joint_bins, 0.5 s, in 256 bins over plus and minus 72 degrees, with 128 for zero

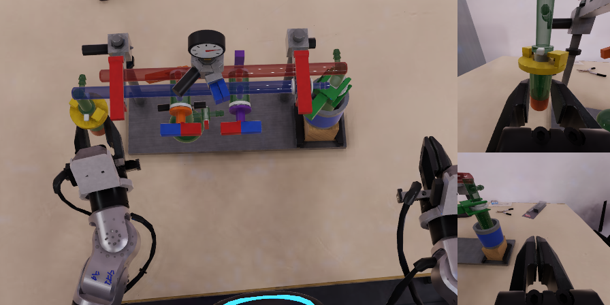R joints 15 -57 -19 -39 66 17 -21, 299 -246 162, 99 2 -15, 2 -100 0, 3. L joints -19 28 -9 -19 -29 17 33, 373 194 131, 99 17 0, 17 -99 1, 27. Camera 82 29 927, 28 -2 -96, -6 -100 0

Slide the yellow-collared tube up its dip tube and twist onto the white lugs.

128 128 128 128 128 128 128 7 127 129 130 124 125 133 130 0
